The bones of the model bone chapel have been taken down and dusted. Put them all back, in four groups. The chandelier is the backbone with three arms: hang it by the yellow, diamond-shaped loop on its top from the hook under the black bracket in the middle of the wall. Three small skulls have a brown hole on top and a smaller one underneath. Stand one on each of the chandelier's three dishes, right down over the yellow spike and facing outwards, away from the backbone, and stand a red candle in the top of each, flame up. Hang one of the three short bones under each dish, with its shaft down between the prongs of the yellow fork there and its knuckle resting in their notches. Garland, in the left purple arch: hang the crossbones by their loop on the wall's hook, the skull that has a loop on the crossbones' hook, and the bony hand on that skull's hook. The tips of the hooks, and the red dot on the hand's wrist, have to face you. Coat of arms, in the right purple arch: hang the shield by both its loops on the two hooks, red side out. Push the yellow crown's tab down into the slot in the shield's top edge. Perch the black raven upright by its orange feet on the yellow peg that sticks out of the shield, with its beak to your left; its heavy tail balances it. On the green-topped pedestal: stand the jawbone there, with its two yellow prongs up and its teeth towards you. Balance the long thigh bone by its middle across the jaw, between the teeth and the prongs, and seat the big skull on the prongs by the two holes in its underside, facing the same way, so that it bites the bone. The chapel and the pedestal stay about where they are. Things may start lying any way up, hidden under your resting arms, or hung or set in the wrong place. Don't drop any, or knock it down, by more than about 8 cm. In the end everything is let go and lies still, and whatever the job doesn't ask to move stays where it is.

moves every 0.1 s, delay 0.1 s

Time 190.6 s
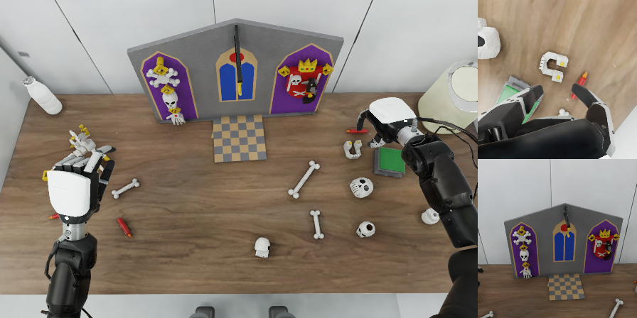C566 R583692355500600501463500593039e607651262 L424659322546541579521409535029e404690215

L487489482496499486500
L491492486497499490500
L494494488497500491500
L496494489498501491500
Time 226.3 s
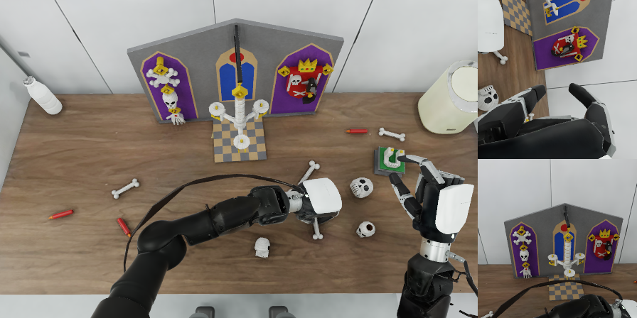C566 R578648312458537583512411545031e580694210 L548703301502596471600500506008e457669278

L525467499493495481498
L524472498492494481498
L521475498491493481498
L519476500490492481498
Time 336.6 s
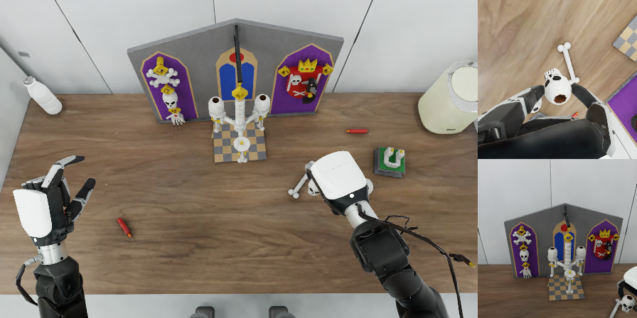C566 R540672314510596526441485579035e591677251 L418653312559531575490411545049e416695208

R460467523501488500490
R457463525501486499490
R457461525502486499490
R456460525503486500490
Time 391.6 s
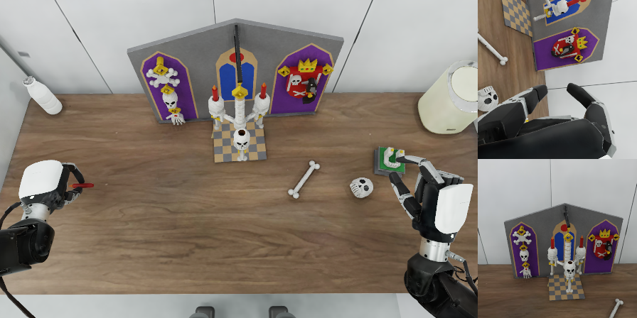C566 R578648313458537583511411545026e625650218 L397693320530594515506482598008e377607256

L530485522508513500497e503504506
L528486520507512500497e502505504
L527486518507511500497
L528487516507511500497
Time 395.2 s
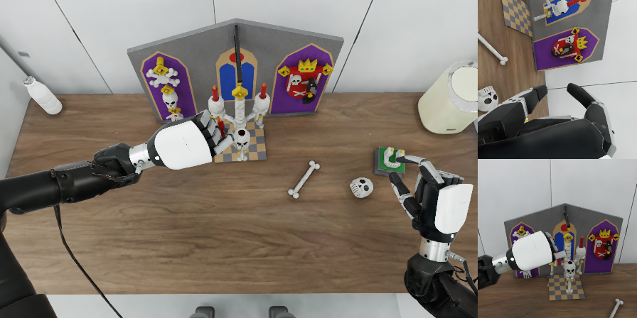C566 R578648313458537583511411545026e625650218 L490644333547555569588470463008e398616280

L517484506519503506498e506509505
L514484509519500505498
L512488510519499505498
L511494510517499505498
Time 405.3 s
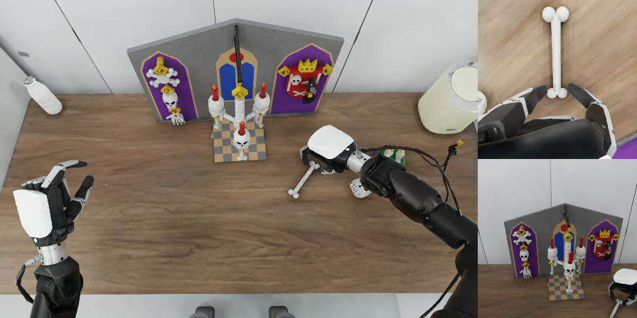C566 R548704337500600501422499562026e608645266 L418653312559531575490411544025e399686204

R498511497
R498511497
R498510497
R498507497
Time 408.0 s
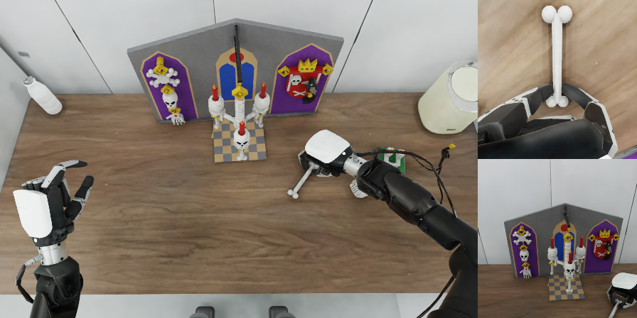C566 R548708336501600500421500561009e607646266 L418653312559531575490411544025e399686204

R513469501500507501496
R523469504502513502496
R534477504502517501496
R538484501501519500496
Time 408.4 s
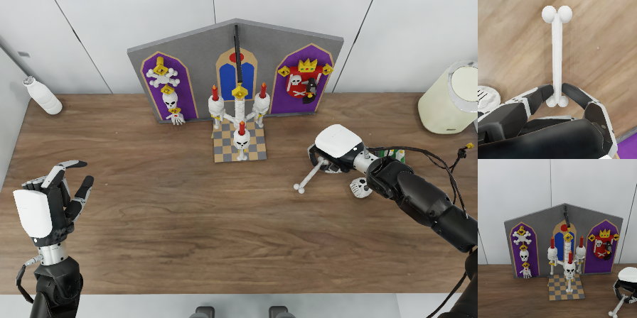C566 R556698337500600501431500572009e612642263 L418653312559531575490411544025e399686204

R524492498500512500496
R523491498500511500496
R527488499500515500496
R521490500500512500496
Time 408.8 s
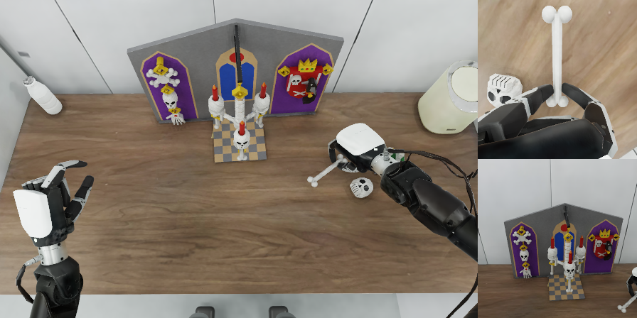C566 R567696337501600500446501584009e616640257 L418653312559531575490411544025e399686204

R524490501501512500496e507504487
R527488501501514501496e506507486
R521491501501511501496
R524491500501513500496
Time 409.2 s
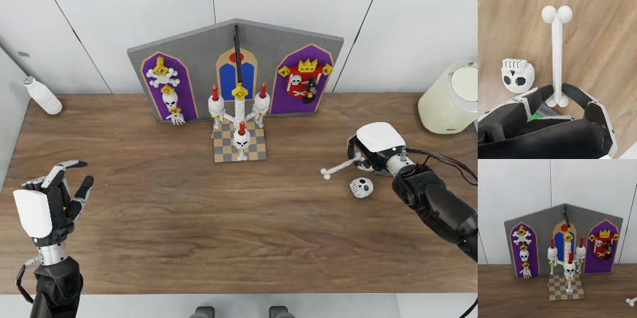C566 R577692337502600501461500592009e618642253 L418653312559531575490411544025e399686204

R529490500500516500496
R520491500501511501496
R519493499501512504496e491536486
R526494498500515503496e485541487
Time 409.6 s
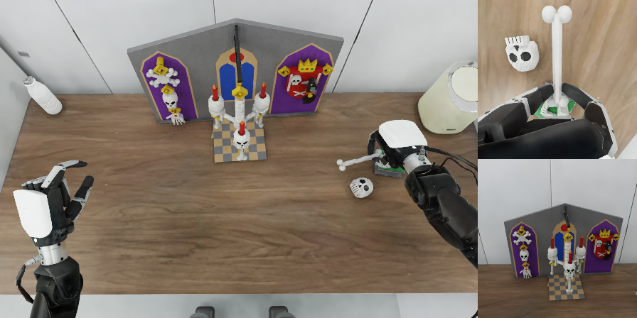C566 R587689338505600501477500597009e618648249 L418653312559531575490411544025e399686204

R518497498500512504496
R519496499500513504496
R528493500500516503496
R520493501501512503496
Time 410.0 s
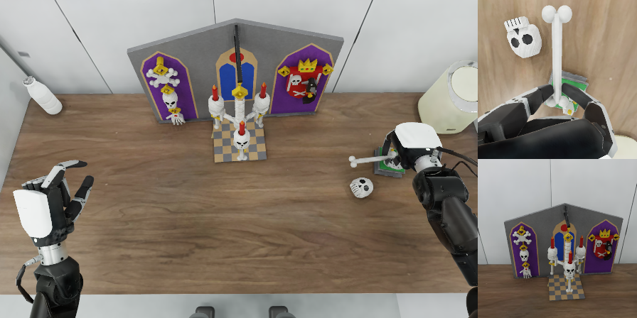C566 R597687337503600499496501600009e613658246 L418653312559531575490411544025e399686204

R521493501501513503496e485520501
R525493500501515502496e482520504
R518494501501512503496
R514498501501509502496
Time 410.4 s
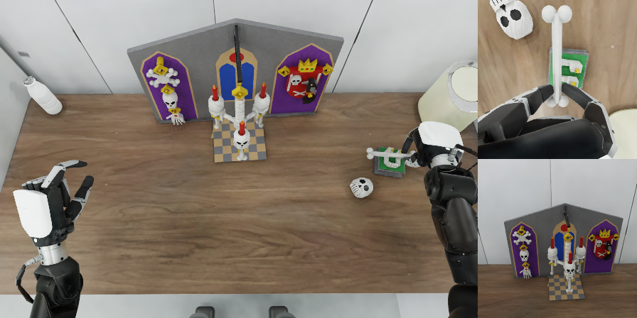C566 R606685337502600500513500599009e609664247 L418653312559531575490411544025e399686204

R515501501501509501496e488511504
R515502501501509501496e486513505
R507502501500505502496
R501506501
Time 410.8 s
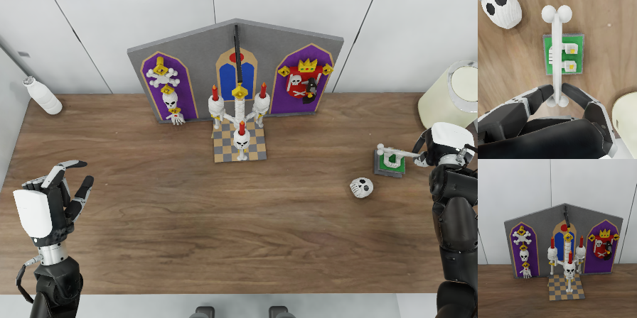C566 R611686337502600500524500597009e605668248 L418653312559531575490411544025e399686204

R500507501e486513502
R500507501e482516502
R497508501
R497509500
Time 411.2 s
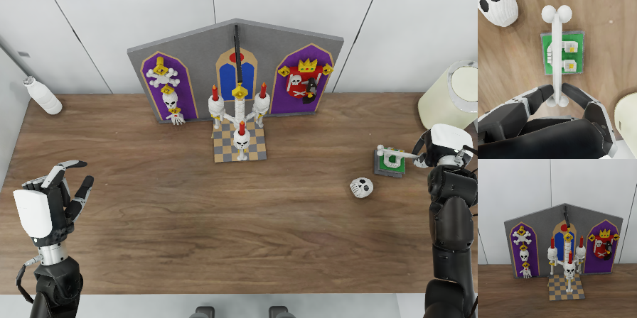C566 R611689337502600500523500597009e601672249 L418653312559531575490411544025e399686204

R500508500
R500506500e483512502
R500503500e484511503
R496501501501500503496
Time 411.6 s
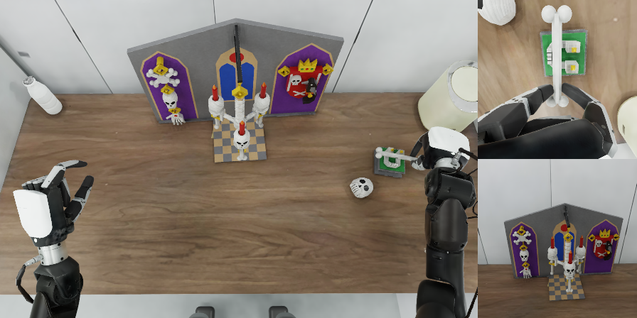C566 R612691337503600500524500597009e598674249 L418653312559531575490411544025e399686204

R498499501
R500498501
R501498501
hold
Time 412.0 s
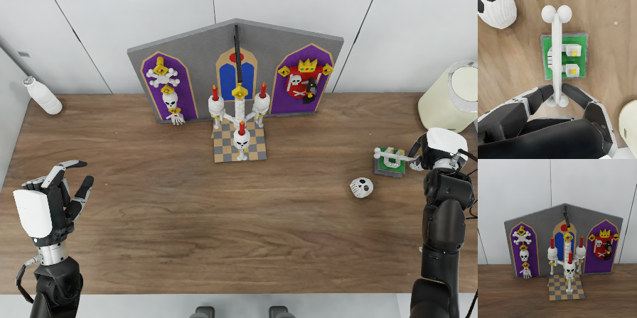C566 R612692337501600500524500597009e596675249 L418653312559531575490411544025e399686204

hold
hold
hold
R499506501
R499510502
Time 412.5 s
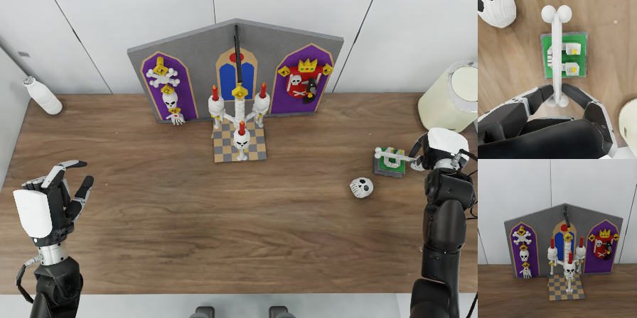C566 R612692337501600500524500597009e596676249 L418653312559531575490411544025e399686204

R499511502
R499510501e486508504
R499510500499501500496e484509504
R497509501
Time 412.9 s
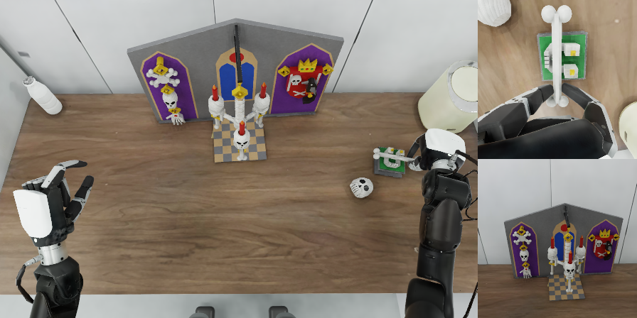C566 R612695337502600500524500597009e593677249 L418653312559531575490411544025e399686204

R498508501
R500507500
R501506500
R500504500e492504501
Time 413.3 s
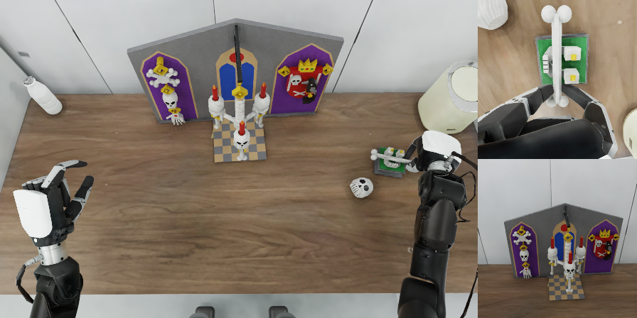C566 R611697338501600500524500597009e591679250 L418653312559531575490411544025e399686204

R500503499e493504501
hold
hold
hold
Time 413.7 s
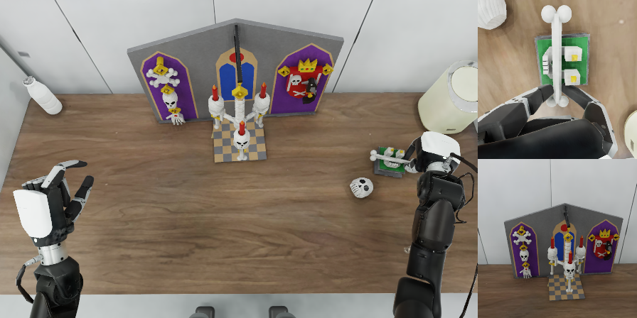C566 R611698338501600500525500597009e589680250 L418653312559531575490411544025e399686204

hold
R500500500500500500527
R500499500500500500527
R500499500500500500516
R500500500500500500505
hold
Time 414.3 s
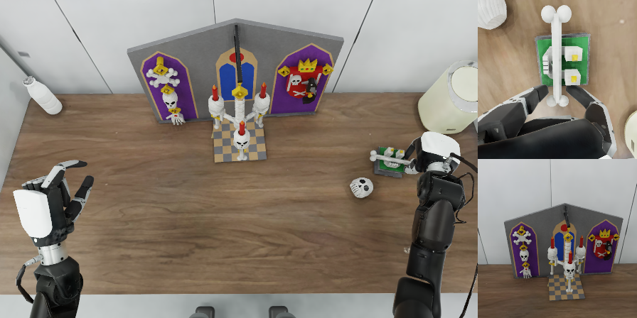C566 R611698338501600500525500597023e589680250 L418653312559531575490411544025e399686204

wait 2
R501490504
R501480507
R502472510
R504467513
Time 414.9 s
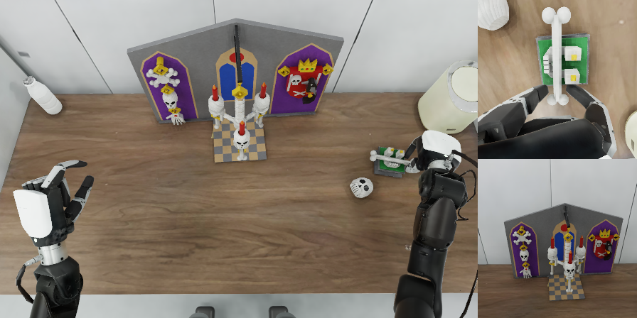C566 R612695338500600498525502597023e591678252 L418653312559531575490411544025e399686204

R503475499501494504500
R502484485501489509500
R501495474499487510500
R498502470498487510500
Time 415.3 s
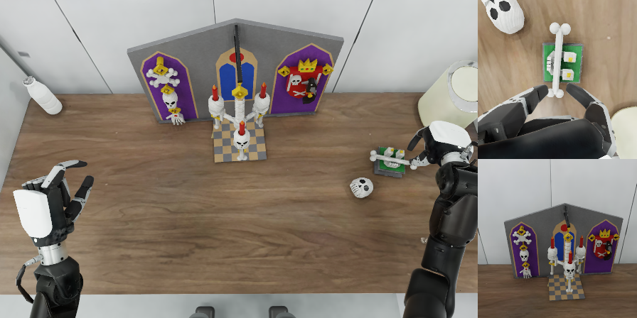C566 R610687336490599499511503599023e596674252 L418653312559531575490411544025e399686204

R488505473498487511500
R482505476498488511500e522495475
R476506480497489513500e522493478
R478509482496490511500
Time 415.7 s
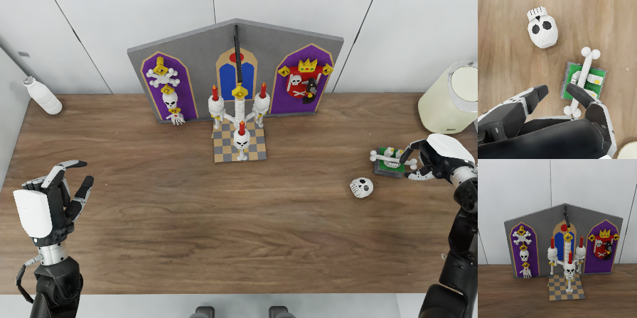C566 R601688328472596494492504600023e601674245 L418653312559531575490411544025e399686204

R486508489497494506500
R485507493497495506500e510495492
R481506494497494508500e511493492
R484507493497495506500
